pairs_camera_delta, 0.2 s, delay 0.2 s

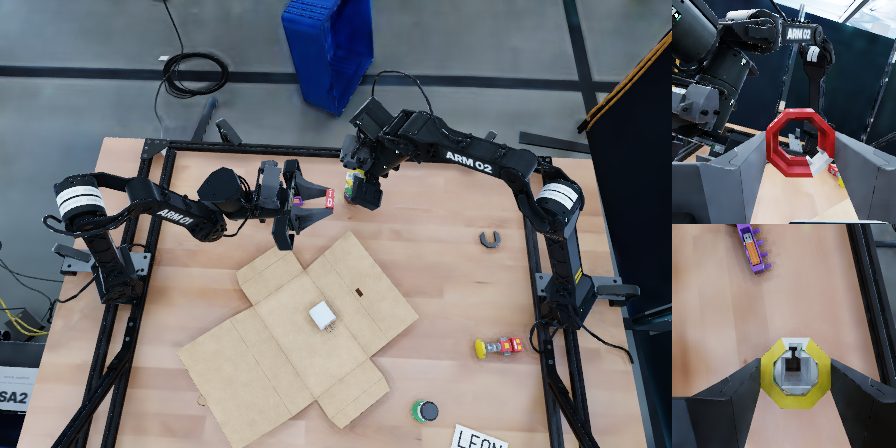R 47 -102 1015, -44 27 86, 21 -90 39, 44. L -16 -42 862, 99 -4 -15, -6 79 -61, 43. Camera 992, 1 -38 -92

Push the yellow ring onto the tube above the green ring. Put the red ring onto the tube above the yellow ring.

R: position x=-2 y=+5 z=+16 rotation rx=+0.5 ry=-0.3 rz=-0.5 grip=-43 | L: position x=+0 y=+0 z=+0 rotation rx=+0.0 ry=-0.1 rz=+0.1 grip=-43
